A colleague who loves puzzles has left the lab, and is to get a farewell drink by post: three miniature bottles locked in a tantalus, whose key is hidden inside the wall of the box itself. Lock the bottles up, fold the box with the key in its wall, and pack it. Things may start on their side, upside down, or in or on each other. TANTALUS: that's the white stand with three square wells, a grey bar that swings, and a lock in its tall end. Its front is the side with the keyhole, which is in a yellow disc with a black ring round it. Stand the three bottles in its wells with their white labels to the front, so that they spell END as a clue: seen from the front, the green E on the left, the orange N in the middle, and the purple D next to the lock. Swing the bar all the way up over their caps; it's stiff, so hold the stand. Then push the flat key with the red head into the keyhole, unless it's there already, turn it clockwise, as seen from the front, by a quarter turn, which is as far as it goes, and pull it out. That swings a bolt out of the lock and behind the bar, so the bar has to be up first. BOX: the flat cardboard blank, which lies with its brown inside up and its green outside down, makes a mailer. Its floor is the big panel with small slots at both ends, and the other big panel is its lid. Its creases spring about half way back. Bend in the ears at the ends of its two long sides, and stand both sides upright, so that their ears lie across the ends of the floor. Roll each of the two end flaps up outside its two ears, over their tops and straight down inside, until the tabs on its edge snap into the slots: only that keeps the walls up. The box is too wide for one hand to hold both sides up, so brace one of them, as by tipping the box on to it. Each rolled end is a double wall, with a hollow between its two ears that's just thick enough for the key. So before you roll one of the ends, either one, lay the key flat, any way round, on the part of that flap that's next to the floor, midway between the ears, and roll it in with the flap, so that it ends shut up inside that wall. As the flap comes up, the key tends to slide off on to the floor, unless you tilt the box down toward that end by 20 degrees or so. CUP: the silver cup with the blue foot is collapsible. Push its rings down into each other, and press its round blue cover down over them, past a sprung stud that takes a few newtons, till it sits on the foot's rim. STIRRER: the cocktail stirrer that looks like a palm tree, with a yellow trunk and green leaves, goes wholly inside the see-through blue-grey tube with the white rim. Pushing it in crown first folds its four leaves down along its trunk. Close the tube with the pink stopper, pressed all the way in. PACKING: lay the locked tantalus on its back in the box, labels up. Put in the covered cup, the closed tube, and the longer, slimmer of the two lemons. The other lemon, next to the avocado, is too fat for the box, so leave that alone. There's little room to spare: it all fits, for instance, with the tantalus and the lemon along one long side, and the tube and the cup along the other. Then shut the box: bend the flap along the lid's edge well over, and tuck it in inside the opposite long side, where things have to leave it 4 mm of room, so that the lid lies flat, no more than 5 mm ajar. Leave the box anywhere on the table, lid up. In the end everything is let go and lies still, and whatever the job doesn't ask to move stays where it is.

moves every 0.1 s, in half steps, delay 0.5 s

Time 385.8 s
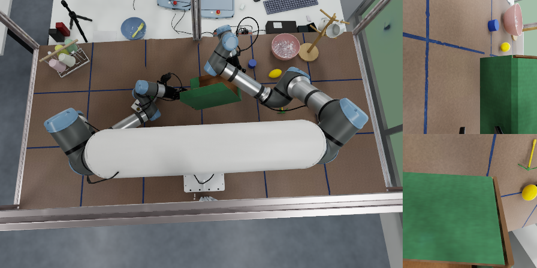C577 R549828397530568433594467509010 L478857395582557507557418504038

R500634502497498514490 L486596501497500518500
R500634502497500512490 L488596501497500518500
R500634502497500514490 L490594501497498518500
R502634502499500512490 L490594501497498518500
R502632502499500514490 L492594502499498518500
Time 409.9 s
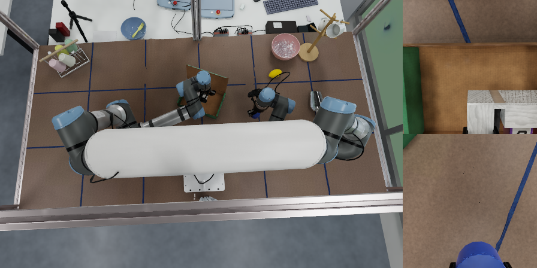C577 R583881373500600499592500538057 L503880408505599513406500535031

hold
hold
hold
hold
L502512504
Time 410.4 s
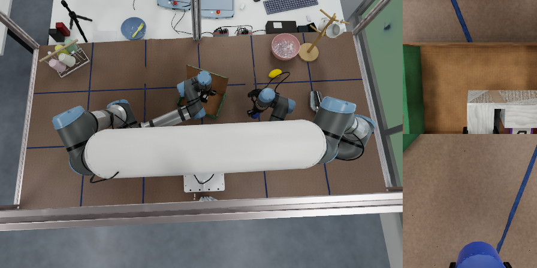C577 R582881373499600500592501538057 L504881408505599513406500534031

L504526508
L504538508
L504548506
L502564504
L500576502
L500578502
L498576500
L498564500
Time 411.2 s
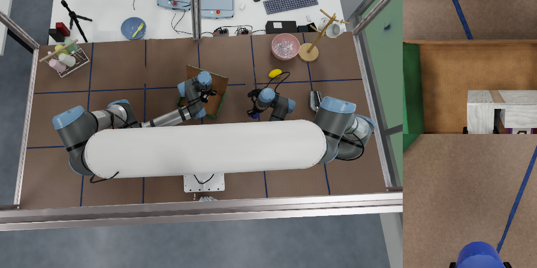C577 R582881373499600500592501538057 L505883409505599513406500534031

L498552500
L498536500
L498522500
L498512500500500500514
L500506500500500500512
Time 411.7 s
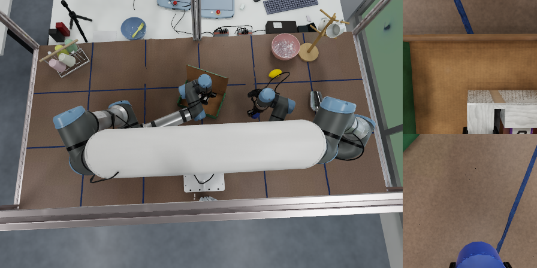C577 R582881373499600500592501538057 L505893409505599513406500535031

L500504500500500500512
L500502498500500500512
L500500498500500500511
L498502498
hold
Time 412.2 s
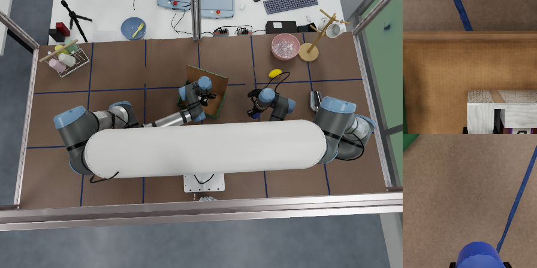C577 R582881373499600500592501538057 L505899409505599513406500535031

hold
hold
hold
hold
hold
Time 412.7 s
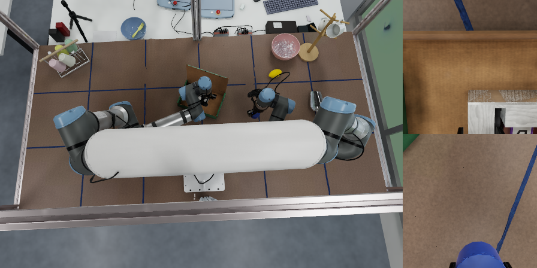C577 R582881373499600500592501538057 L505899409505599513406500535042

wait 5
L500472498
L498444494
L492418492
L486400491
L476410497500508500500
L470424498498518502500
L456444505498532504500
L443458511498546504500
L417468519496568506500
L392472526496586508500
R472500504 L372474531493602510500
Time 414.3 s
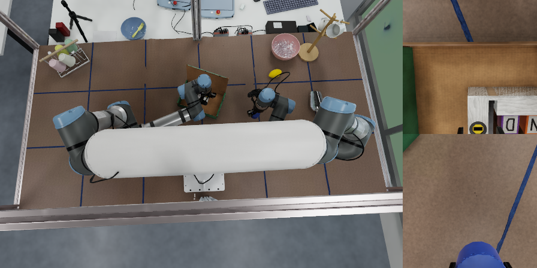C577 R582881373499600500592501538057 L504888408505599512407500535042

R443500509 L358474534493610510500
R395502516 L350476533493616512500
R355502520 L348476531493618512500
R322502526 L351478521493618512500
R304502529 L357480512493616510500
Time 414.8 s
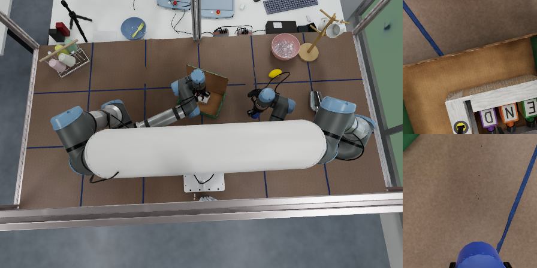C577 R582881373499600500592501538057 L494882409505599509420499560042

R294504534500504498490 L362482496494614508500
R289504538500508498490 L367484482496612506500
R289506542500524498490 L368486462498612504500
R289506546500540500490 L369488444500614502500
R291508552500552500490 L370490426500618502500
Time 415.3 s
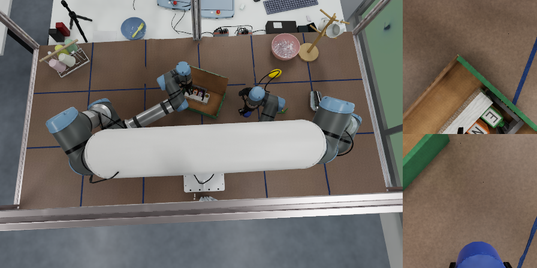C577 R566881375499600500592501538057 L472879413503600503468498595042

R292510556500560500490 L371492410500620500500
R292512560500564500490 L372494400500620500500
R292514562500566500490 L372494396500622500500
R292514562500566500490 L374496391500622500500
R292514562500568500490 L374496391500624500500
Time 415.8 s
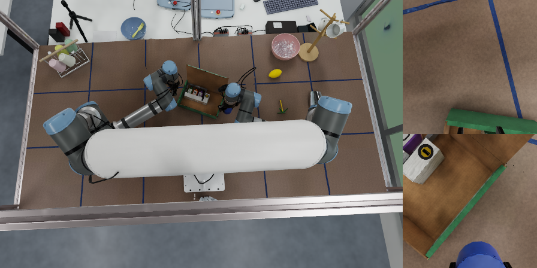C577 R535882382500600500595500530057 L452877410500600500526500596042

R306512559500562500490 L374498389500624500500
R319512554500558500490 L376500389500624500500
R355508544500546500490 L384504395504622496500
R386506533500536500490 L390506399508622494500
R427504520500524500490 L397510406511622491500
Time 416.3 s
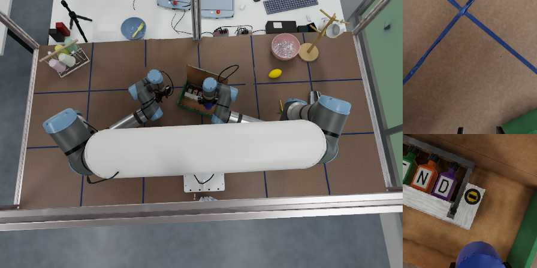C577 R504884391500600500600500497057 L432876395500600499578501562042

R455502511500514500490 L403512410513622487500
R476502505500508500490 L407514412515622485506
R488502499 L409516415515620485506
R492500498 L411518415515620485508
R496500498 L411520415515620485508
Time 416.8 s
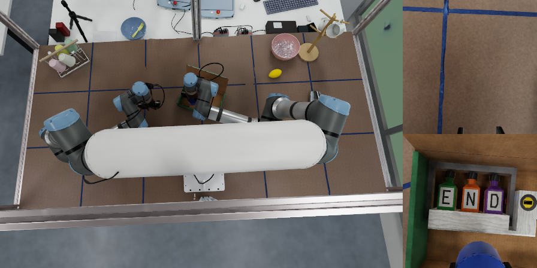C577 R479885399500600501595500470057 L414877379501600500600499503042

R496500498 L411520415515620485507
L411520413515622485500
L407522412515622485505
L407524412515622485500
L413522419513612485500
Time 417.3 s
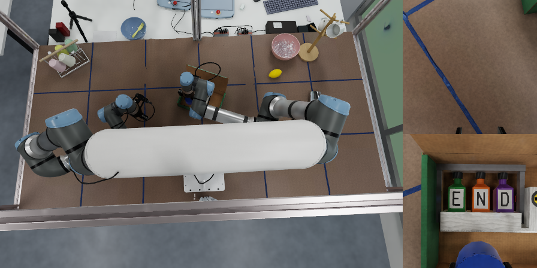C577 R475886400500600501594500465057 L399879366510599504582494443047

L418520425513604487500
L435516440509582488500
L451512455506562492500
L468508470504540494500
L481504485502522496500
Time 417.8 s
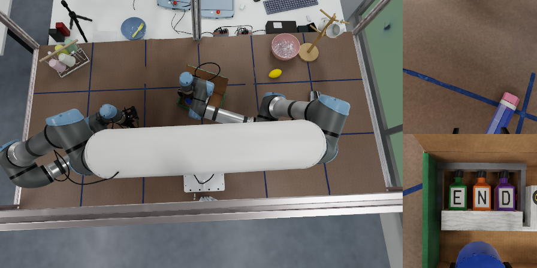C577 R475886400500600501594500465057 L386882353520598502532496405053

L488502491502512498500
L494502498
L496502500
hold
hold
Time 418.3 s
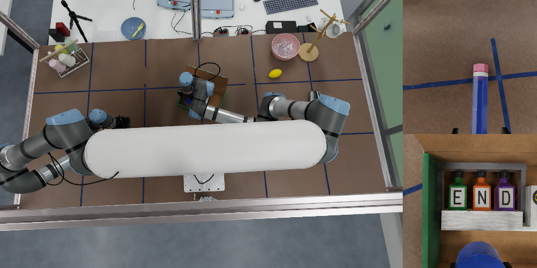C577 R475886400500600501594500465057 L377884345525597497492499400054

hold
hold
hold
hold
R498518504 L508530498
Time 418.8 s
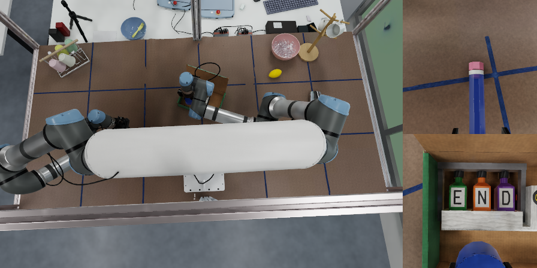C577 R475886400500600501594500465057 L377885344526597497488500401054

R496534508 L514562497
R496560508 L524598495500500500494
R496582504 L534624496500500500494
R494586502 L532618496500500500494
R494586500 L530604496
R494570498 L524572497
R494556498 L516546499
R494536498 L512524499500500498460
R494522498 L508512500500500498460
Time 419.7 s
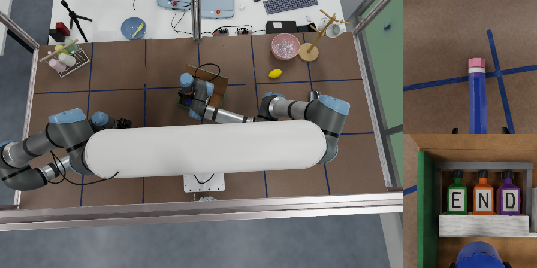C577 R475892401500600501594500465057 L378895344525597497488500401052

R496510498 L506506500500500498460
R496504498 L506502500
R496502498 L504500500500500500462
L504500500500500500471
L502500500500500500471
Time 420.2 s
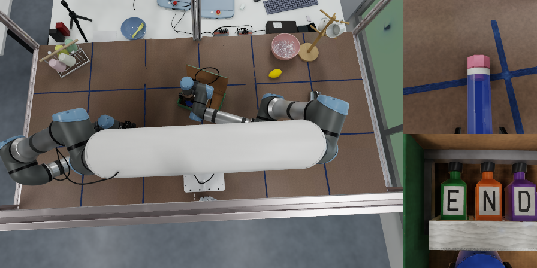C577 R475902401500600501594500465057 L381906343525597497488500401048

L502500500500500500471
hold
hold
hold
hold
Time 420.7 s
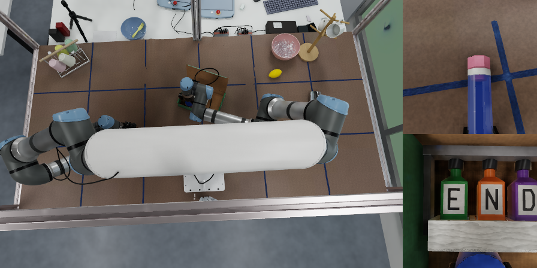C577 R474903401500600501594500465057 L381906343526597497488500401030

R500498500500500500514
R500498500500500500510
R500500500500500500510
R502500500500500500510
R502500500500500500505
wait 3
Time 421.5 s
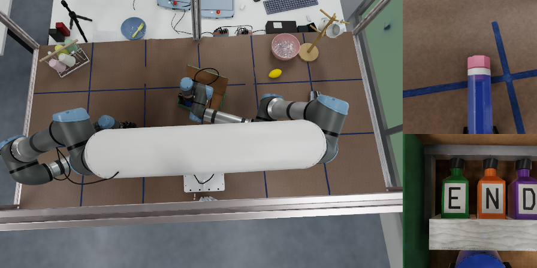C577 R474903401500600501594500465059 L382906343526596497488500401030

hold
hold
hold
hold
hold
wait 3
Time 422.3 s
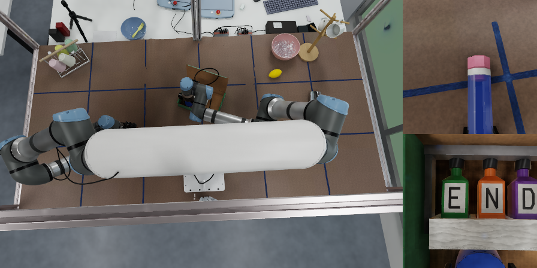C577 R474903401500600501594500465066 L382906343526596497488500401030

R498470502
R498442502
R500408500
R500382500
R512388495
R527402492
R557428481
R584450471
R627466457
R661474445
R688480435
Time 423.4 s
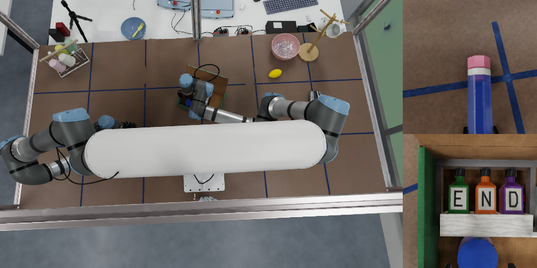C577 R474890401500600501594500465066 L382906343526596497488500401030

R704482430
R713482426
R715482424
R717482424
R715482426
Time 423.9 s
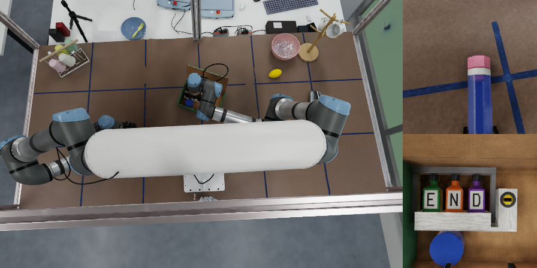C577 R489882396500600501594500465066 L382906343526596497488500401030

R706482444
R695484459
R675486488498478500500
R659488513498458498500
R648490547496432496500
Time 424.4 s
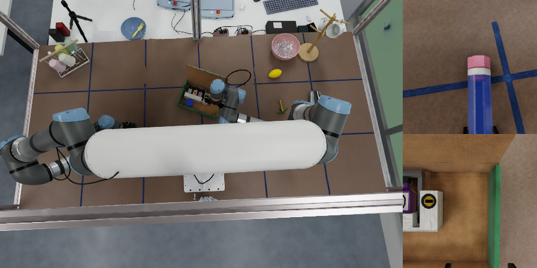C577 R520880385500600501594500465066 L382906343526596497488500401030

R640492576494412496500
R638494604494396496500
R639496624494386494500
R642498638492382494505
R644498645492378494505
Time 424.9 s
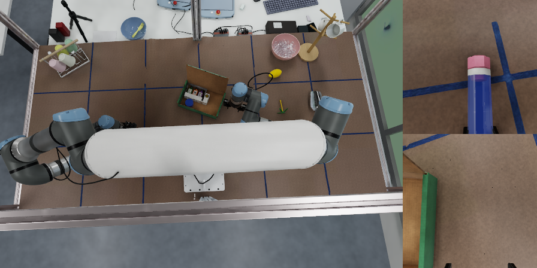C577 R549878381500600500596500472066 L382906343526596497488500401030

R646498649492378494506
R645496651492376494506
R641496652492376494500
R641496654492376494500
R641496654492376494500
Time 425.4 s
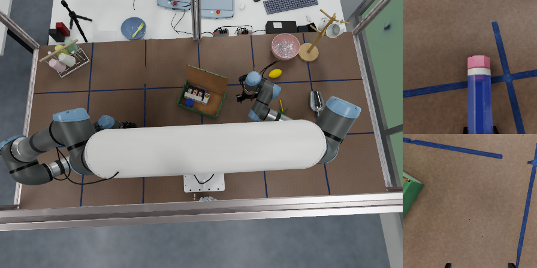C577 R570877396504600498597497525066 L382906343526596497488500401030

R641496654492376494500
R641494654492376494500
R643494655494376494500
R636496648494380494505
R630496642494386496505
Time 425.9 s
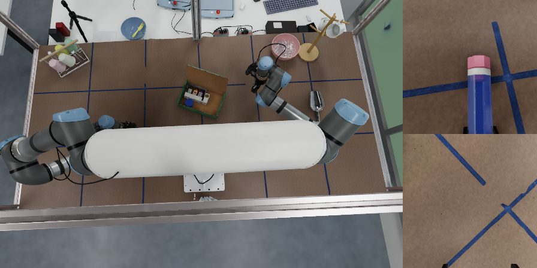C577 R592877418509600498562496578072 L382906343526596497488500401030

R604502614494408496505
R579508589496430498505
R551518557498456498500
R528524534498474498500
R513520519500486500500
